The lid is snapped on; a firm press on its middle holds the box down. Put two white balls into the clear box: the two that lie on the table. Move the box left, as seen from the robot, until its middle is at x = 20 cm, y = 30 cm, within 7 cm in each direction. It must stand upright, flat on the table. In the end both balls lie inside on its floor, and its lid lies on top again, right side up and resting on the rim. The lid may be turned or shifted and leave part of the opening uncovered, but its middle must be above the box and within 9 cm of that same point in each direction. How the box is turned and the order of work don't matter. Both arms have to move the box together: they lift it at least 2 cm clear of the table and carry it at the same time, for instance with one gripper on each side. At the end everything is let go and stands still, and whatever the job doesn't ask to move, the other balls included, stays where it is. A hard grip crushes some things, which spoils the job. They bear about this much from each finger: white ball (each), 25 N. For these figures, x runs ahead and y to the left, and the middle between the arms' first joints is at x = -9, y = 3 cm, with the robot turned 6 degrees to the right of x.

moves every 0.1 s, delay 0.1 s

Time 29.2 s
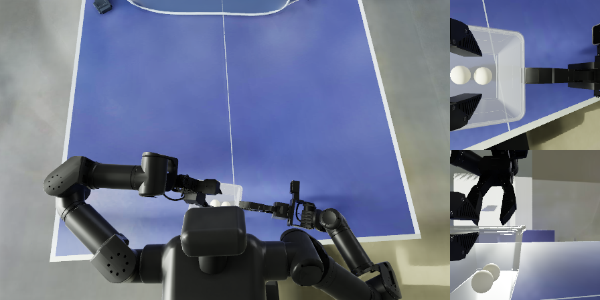C572 R511787293401500516500600500017e609747220 L490786297547588493485501401054e381719298

L497506498
L497506498
L497506498
L497506498
L497506498
L497497499
L498487500
L483483504500500498500
L469482510501499494500
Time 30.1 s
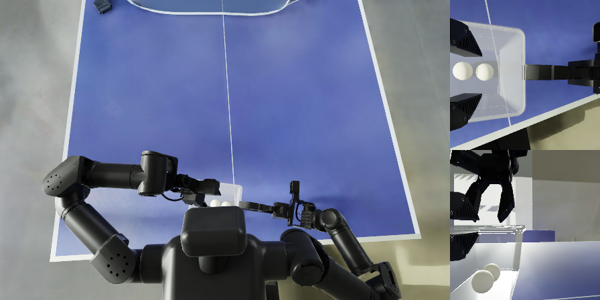C572 R511787293401500516500600500017e608747220 L489783296547588491484499401053e379718295

L452491508499498492500
L447497507499499491500
L442504503498499491500
L442505503497499490500
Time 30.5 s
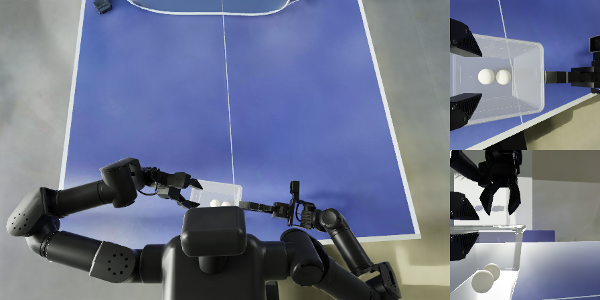C572 R511787293401500516500600500017e608747220 L470778300557582492484501401053e362717268

L460522503497499490500
L480537503497498491500
L499539497496499492500
L506536497497499494500
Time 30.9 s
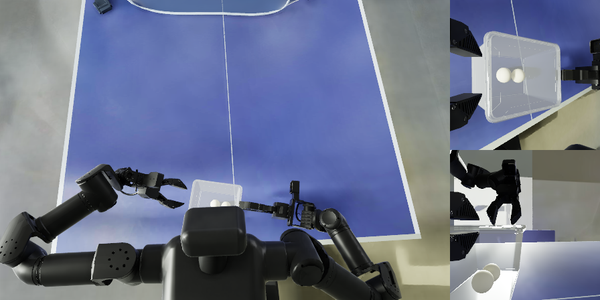C572 R511787293401500516500600500017e608747220 L457787301568572490485502401053e357718249

R499502500 L512522496498500497500
R498503501 L512511496
R498502501 L513503497
R497501501 L512501497
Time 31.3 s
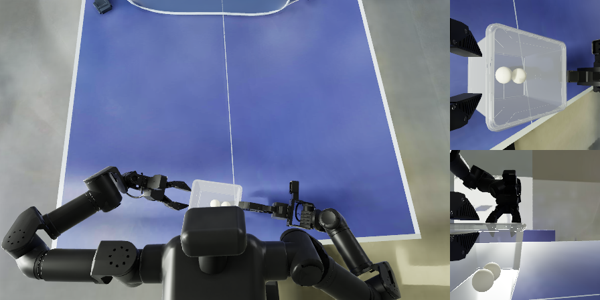C572 R510787293401500515500600500017e608748220 L461794301571570490485500401053e358721252

R498500501 L507501498
L504500499
L504499498
L504499498
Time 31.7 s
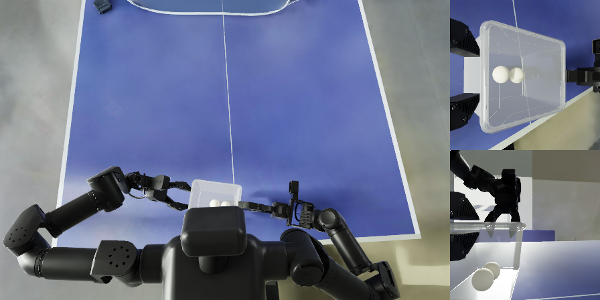C572 R510788293401500515500600500017e608748220 L463795300571570490486500401053e358721254

L504499498
L504499498
L504499498
L504499498
R500495500500500500483 L503495498
R500491500500500500483 L503491498
R498477501500499500489 L501477498500499499500
R496468501500497500491 L500467497
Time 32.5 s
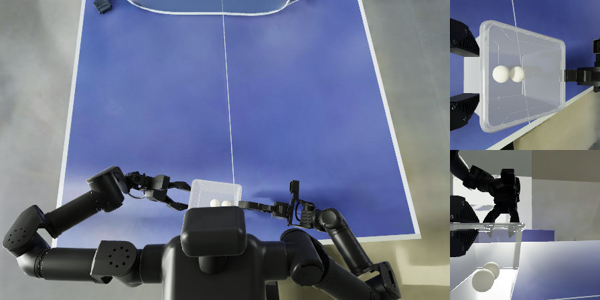C572 R510787294401500516500600500009e608748220 L463794300571570490486500401053e358721254

R480474504501496500491 L483474500501498499500
R463486507501496500491 L466485502501497500500
R453492508501496501491 L457494504501496500500
R452495509501496501491 L456497506501497500500
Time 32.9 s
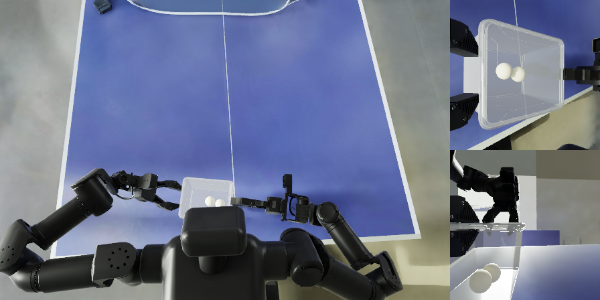C572 R501778296401501512501600499009e610749227 L453785300571570492490499400053e357716242

R451496508500496501491 L456500505500497499500
R451496508500496501491 L456500505500496499500
R451496508501495501491 L455500504500496500500
R452496508501496502491 L456499505500497500500e502490489
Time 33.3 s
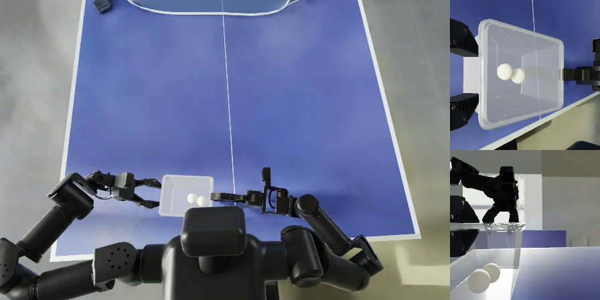C572 R482778300400501507501600500009e603761238 L434784302571570496495500400053e357713232

R452496508500496502491e462533524 L456500505500497499500e501490494
R451495508500496501491 L455500505500496499500
R451495509500496501491 L455500505500496500500
R451495509500496501491 L455500505500496500500
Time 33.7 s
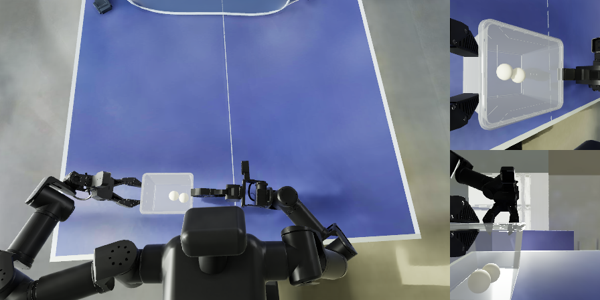C572 R463778304400501502501600500009e589774248 L415784304572570499499500400053e358711229

R451495508500496501491 L455500505500496500500
R451495508501496502491 L455499505501496500500
R459504508501496502491 L463508505501496499500
R466512507500496501491 L470517504500497499500
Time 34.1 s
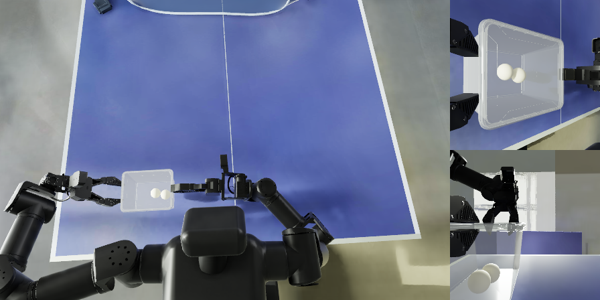C572 R444779308400500497500600500009e574780258 L396784305571570504505500400053e358711229

R481518503499497500491 L485522501499498500500
R493519500 L497523500
R498515499 L503518500
R498510498 L502513499
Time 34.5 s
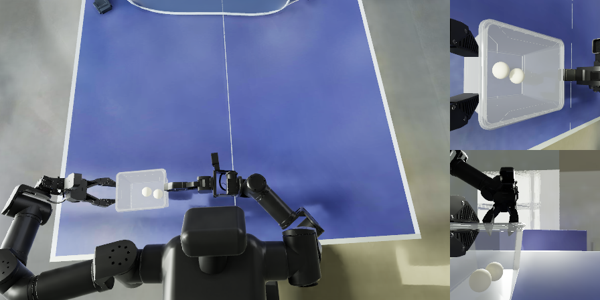C572 R438786310400501494501600500009e568781264 L390792306571570505508500400053e357713232

R498504498 L502507500
R499501498e501499504 L503504500
R499500498e502499504 L503501500
R499501498 L503501500
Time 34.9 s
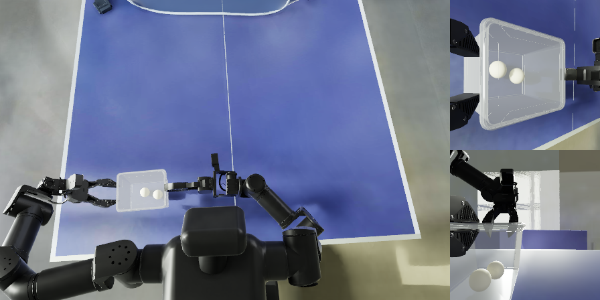C572 R438788310400500494500600500009e567781264 L390794306571570505508500400053e357714234

R499500498 L503501500
R499500498 L503501500
R499500498 L503501500
R499500498 L503501500
R500500498500499500522 L501501500
R501501498500499500522 L499501500
R506501499500499500519 L494501499
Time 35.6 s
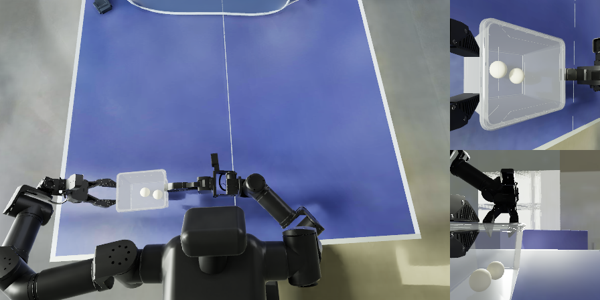C572 R438788310400500493500600500017e568781265 L390794306571570505508500400053e357714234

R512501501500500500508 L488501499
R515497502 L484497499
R516494501 L482492499
R517488501 L480483500
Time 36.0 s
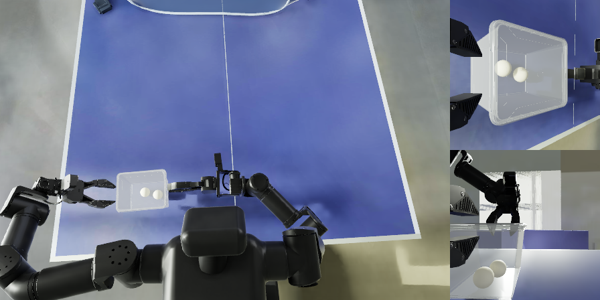C572 R441788310400500493500600500030e571780265 L386794305572570505507499400053e357714235

R518482502 L478477501
R514482501 L482480502
R511487501 L487486502
R506494500 L493493501
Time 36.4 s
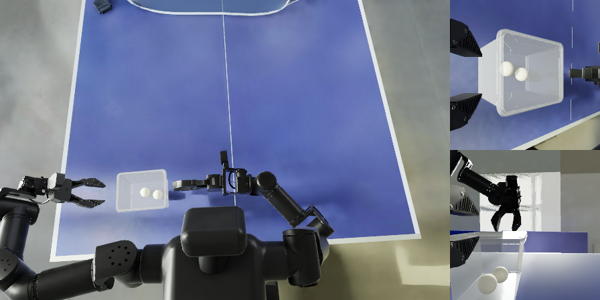C572 R448781311400500493500600500030e576778264 L378786304572570504507499400053e357714234

R503498500 L497497502
hold
hold
hold
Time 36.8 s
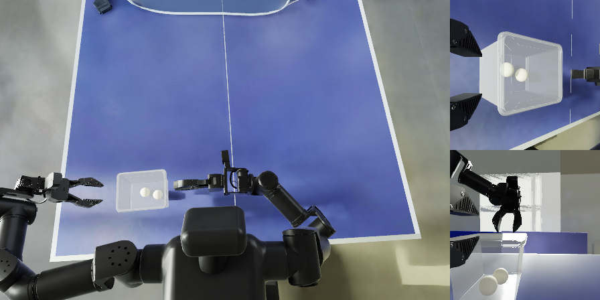C572 R448780311400500493500600500030e577778264 L377785304572570505507500400053e357713233

hold
hold
hold
hold
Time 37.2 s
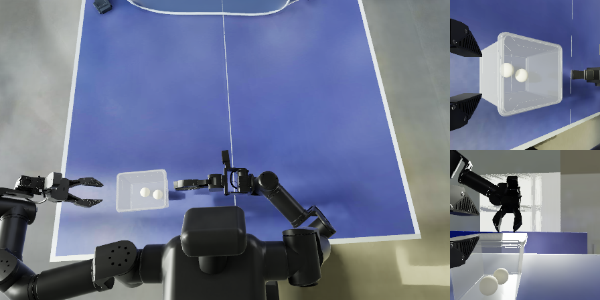C572 R449780311400500493500600500030e577778264 L377785304571570505507500400053e357713233

hold
hold
hold
hold
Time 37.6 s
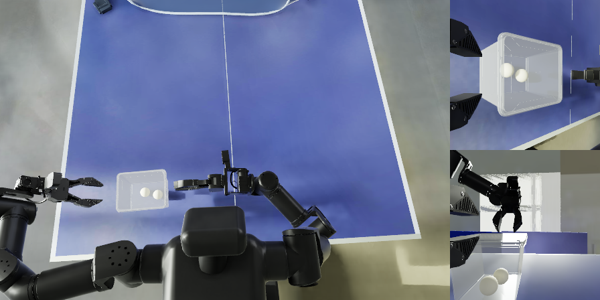C572 R449780311400500493500600500030e577778264 L377785305571570505507500400053e357713233

hold
hold
hold
hold
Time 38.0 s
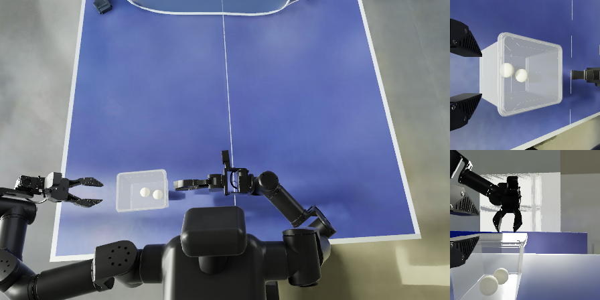C572 R449780311400500493500600500030e577778264 L377785305571570505507500400053e357713233

done
